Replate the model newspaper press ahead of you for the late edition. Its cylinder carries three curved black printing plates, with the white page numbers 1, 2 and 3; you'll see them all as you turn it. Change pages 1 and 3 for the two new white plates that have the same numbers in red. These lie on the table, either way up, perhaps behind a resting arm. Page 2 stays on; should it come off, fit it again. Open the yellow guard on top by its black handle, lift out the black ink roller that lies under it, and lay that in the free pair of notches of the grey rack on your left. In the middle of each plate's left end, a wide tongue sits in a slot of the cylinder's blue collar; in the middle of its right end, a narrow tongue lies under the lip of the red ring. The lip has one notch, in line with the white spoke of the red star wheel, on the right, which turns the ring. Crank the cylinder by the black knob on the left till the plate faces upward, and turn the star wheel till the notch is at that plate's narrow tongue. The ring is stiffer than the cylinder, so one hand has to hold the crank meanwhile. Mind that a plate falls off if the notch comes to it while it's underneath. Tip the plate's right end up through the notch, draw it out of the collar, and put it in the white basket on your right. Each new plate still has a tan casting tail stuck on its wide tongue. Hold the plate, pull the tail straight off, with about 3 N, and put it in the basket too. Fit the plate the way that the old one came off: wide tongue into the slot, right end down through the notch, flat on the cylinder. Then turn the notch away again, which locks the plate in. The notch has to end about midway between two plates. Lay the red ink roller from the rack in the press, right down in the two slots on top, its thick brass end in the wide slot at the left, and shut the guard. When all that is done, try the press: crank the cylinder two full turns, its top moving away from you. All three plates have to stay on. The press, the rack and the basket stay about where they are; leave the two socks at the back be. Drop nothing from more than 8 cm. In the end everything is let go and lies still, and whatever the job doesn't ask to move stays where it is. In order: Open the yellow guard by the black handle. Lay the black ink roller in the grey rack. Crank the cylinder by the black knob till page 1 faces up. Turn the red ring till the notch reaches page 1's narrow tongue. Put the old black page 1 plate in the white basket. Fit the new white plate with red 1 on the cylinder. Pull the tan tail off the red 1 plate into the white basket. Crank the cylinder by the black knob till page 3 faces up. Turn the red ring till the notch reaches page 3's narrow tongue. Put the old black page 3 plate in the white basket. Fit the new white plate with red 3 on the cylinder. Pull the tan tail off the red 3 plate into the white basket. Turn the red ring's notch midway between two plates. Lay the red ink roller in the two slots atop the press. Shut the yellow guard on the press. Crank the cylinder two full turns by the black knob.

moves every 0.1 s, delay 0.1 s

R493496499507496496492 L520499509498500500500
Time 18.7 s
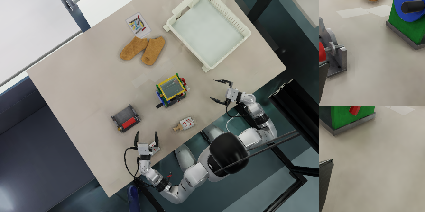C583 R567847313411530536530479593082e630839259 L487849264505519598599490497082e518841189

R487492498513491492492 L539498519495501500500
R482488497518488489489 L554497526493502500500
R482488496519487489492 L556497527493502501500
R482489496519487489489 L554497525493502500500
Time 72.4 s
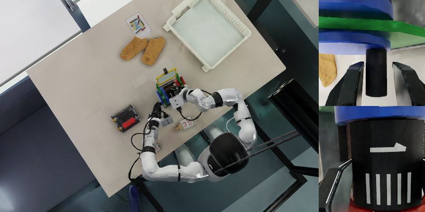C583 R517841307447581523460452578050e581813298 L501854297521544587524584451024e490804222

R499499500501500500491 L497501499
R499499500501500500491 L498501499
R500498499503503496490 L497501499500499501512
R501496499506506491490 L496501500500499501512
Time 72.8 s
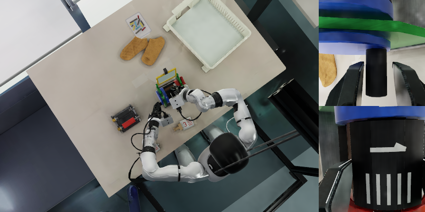C583 R517841307447582524460452578050e580812298 L501854297521544587524584451026e490803221

R502496499507509487490 L492493479499498499507
R503496499507509486490 L488484459498497498500
R503497500505506490490 L488485450492493490500
R502499500503503495490 L494492455487491482500
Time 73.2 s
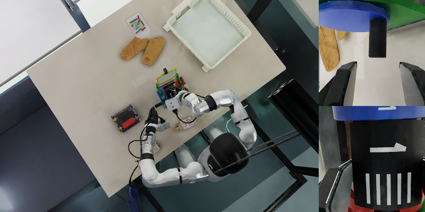C583 R517840307462586535460451578050e573806296 L496850288517546587526583451035e491800213

R504500501 L493498454484487477500
R507499502501501499490 L491501451484485476500
R508498504 L494505453480489481508
R508499503 L497507457475494485508
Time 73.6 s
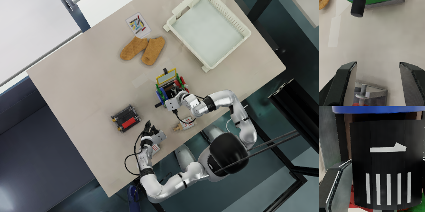C583 R519839307465586537460450577050e572804295 L492848270516558580551565443037e495795199

R506500502 L498510458471498489514
R503501500 L496511457470498490510
R502500499 L496513454470498491514
R502498499 L495513452470497491510
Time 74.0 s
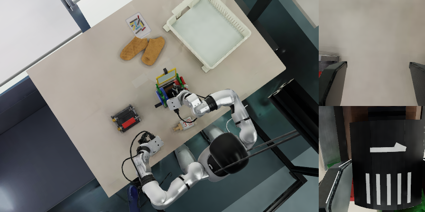C583 R520839308465586538460450577050e574804296 L492851255523579557558535427055e499793194

R505489495497498504490 L495511457473497492514
R507480490494495509490 L496509462476498493510
R510465497494498511490 L497507471482498495505
R514456507495503510490 L497506478487498497500
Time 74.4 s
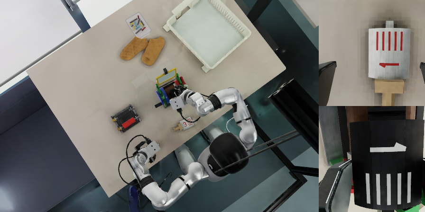C583 R523835307460585534461451578050e578803298 L491854241529591531561507421071e500793193

R525459525495512513490 L498504487492498498500
R531467531493516517490 L499503493496498499500
R535474536492518519490 L500502497
R534473538492518520490 L500502497
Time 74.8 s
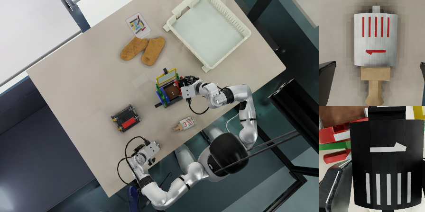C583 R533823318453580536484452586050e590801300 L490855237530592524561500421071e499793193

R532478541493519520490 L500502497
R531482544494520520490 L500502497
R530491547496523516490 L500502497
R529496550498525513490 L500501497
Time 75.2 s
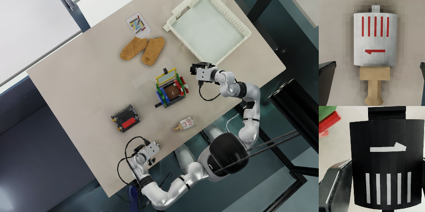C583 R546818333446573543517460590050e600805300 L490855237530592524561500421071e499793193

R528504553499526511490 L500501497
R528512555499527510490 L500501497
R528515556498528510490 L500501498
R529516556498528509490 L500501498
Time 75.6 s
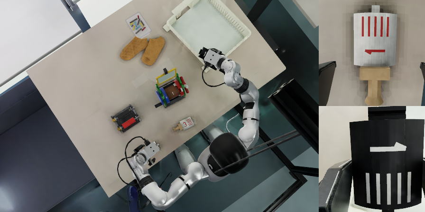C583 R556822352454568557550467580050e600810300 L490855237530592524561500421071e499793193

R527522552498526508490 L500501498
R524526547499524508490 L500502498
R514532529501514505490 L500502497
R507535514502505502490 L500501498
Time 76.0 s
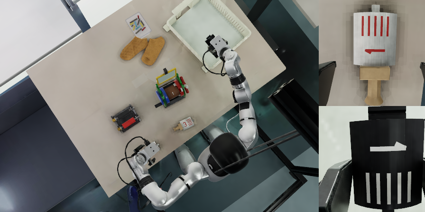C583 R566833369468567567576476560050e593812300 L490855237530592523562500421071e499793193

R500525506503500501490 L500501498
R495514504503498502490 L500501498
R493503503503498501490
R493497502503498501490 L500501498
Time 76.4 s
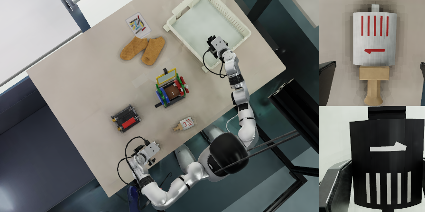C583 R569844371471567568578476557050e593817299 L490855237530592523562500421071e499793193

R493494501502498501490
R493493501502498501490
R493494500502498501490
R493492500502497501490
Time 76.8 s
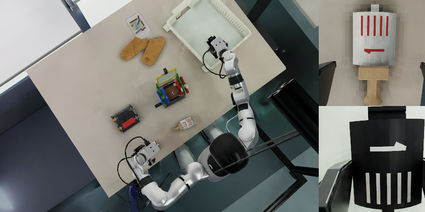C583 R569845371472567568579476557050e593817299 L490855237530592523562499421071e499793193

R492491501503497501490
R493492500502497501490
R493492501502498501490
R494492501502498501490
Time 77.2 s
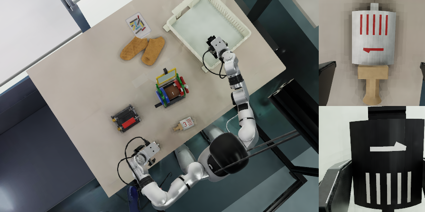C583 R569845371471567568579476557050e593817299 L490855237530592523562499422071e499793193

R494493501502498500490
R493492501503497500490
R493492501503498501490
R493491501503497501490
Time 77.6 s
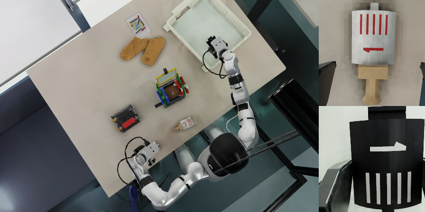C583 R569845371471567568579476557050e593817299 L490855237530592523562499422071e499793193

R493492500502498501490
R493493500502498501490
R494493500502498500490
R493492501502497501490
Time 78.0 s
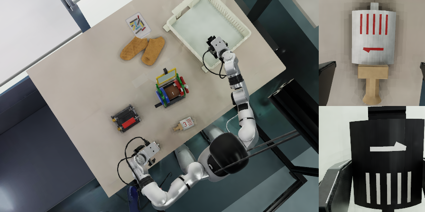C583 R569845371471567568579476557050e593817299 L490855237530592523562499422071e499793193

R493493500502497501490
R493493500502497501490
R493491501503498500490
R494492501502498500490
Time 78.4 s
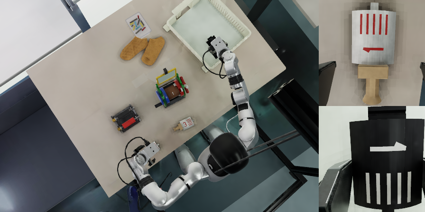C583 R569845371471567568579476557050e593817299 L490855237530592523562499422071e499793193

R494493501502498500490
R493493500502498501490
R493492500503497501490
R493492501503497501490
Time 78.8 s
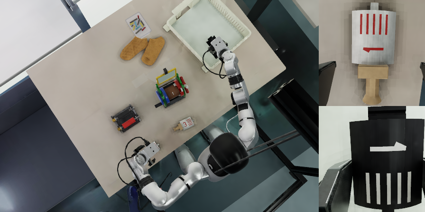C583 R569845371471567568579476557050e593817299 L490855237530592523562499422071e499793193

R494492501502498501490
R494493501
R494492501502498501490
R493491501502498501490
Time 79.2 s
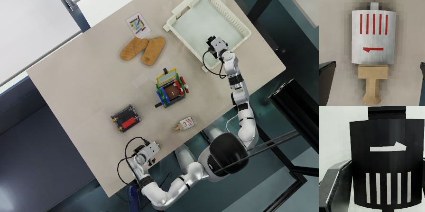C583 R569845371471567568579476557050e593817299 L490855237530592523562499422071e499793193

R493491501503498501490
R493491501503498501490
R493491500503497501490
R493493500502497500490
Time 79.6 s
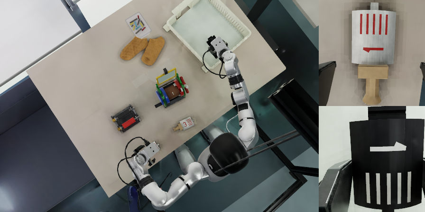C583 R569845371471567569579475557050e593817299 L490855237530592523562499422071e499793193

R493493500502498501490
R494493500
R493492501502498501490
R493492500502497501490
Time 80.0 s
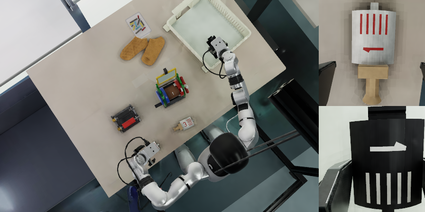C583 R569845371471567569579475557050e593818299 L490855237530592523562499422071e499793193

R494493500502497500490
R493492501502497500490
R494493501
R494493501
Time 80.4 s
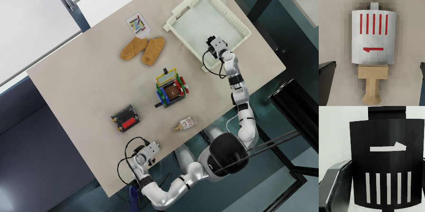C583 R569845371471567568578476557050e593817299 L490855237530592523562499422071e499793193

R493491501503498501490
R493491501503498501490
R493491501503498501516 L504513505
R494493500502498501516 L507525509500501500500
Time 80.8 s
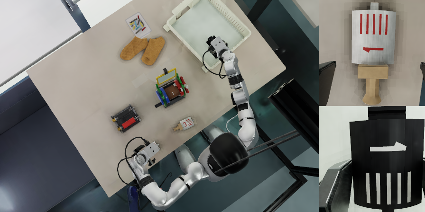C583 R569845371471567569579475557052e593817299 L490855237530593523562499422071e499793194

R494493500502498501510 L509529509
R495496500 L508525507
R497497500 L507521506
R497497500 L507519505
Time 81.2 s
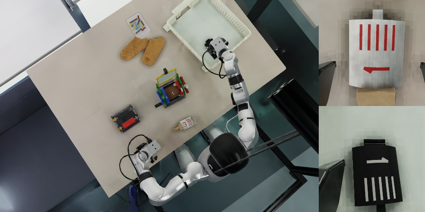C583 R568843371470566569578475557064e593817299 L493864240531592523562498422071e496795198

R497497499 L504512503500500500467
R497497500 L502505501500500500467
R497497500 L501502501500500500481
R497498500 L501501500499501500489
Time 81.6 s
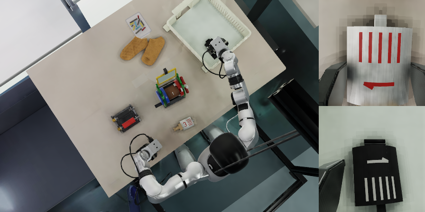C583 R568844371470566569578475557064e593817299 L494868240531592523562499422050e495796200

R497497500 L501501500499501500489
R497497500 L501501500499501500489
R498475495 L502486501
R500454491 L502472501
R497452478499495505500 L509463510500498496490
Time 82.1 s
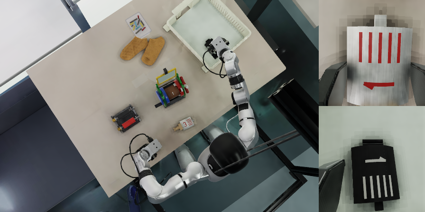C583 R569839371470566569579475557064e594817299 L493866240530593522563498422050e495795199

R494465468497491510500 L517464517498495492490
R489481455494486517495 L531467531496490485490
R486487448493484522495 L539469539494486481490
R485489444494482524494 L545470544493484478490
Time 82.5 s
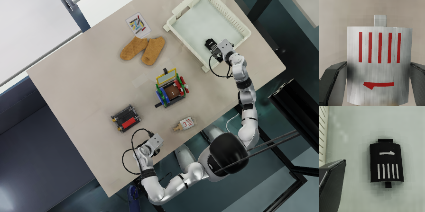C583 R568830360456564563576488564061e601818298 L499854248537590521568489427050e496793200

R486486444495482525500 L545470543492483478490
R487486444495483526495 L543469543492483478490
R488487444494483526500 L541467544493482478490e494502539
R490489444494483525495 L538465544504485479490e496506524
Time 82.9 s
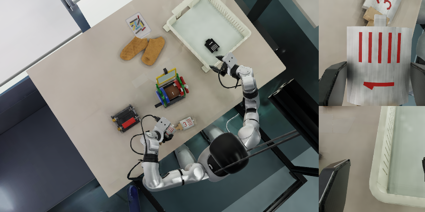C583 R564828341428551547561515578055e608828292 L516844263555581520574464443050e492792213

R491490444494483524500 L537463545516488482490
R490490443494483524494 L535459546525490485490
R489489441494482524500 L537459545528491485490
R490490441494482524494 L537458545529492485490
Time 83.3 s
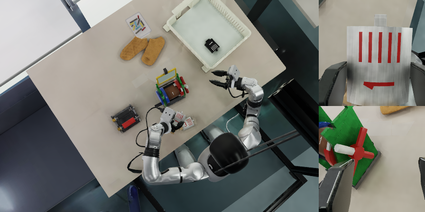C583 R562826322409530529539537584048e611838284 L527834278566564540574456449050e491795219

R491492442494482523500 L536457545530492485490
R493493447495484521495 L535456544531492485490e498521516
R494493453496485518500 L533455544531491485490e499527521
R495495464498488514500e510509473 L528454540529491487490
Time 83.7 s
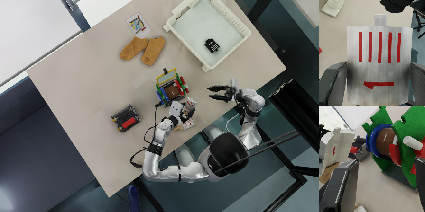C583 R559824305401504512512550585042e609846273 L540824293569536563572459444050e491800223

R496496472499490510500e514504477 L523455535527492490490
R496496482499493506500 L515466525520493493490
R496496489499495504500 L511473518516495495490
R497499492499496502500 L504480510511497497490e503512508
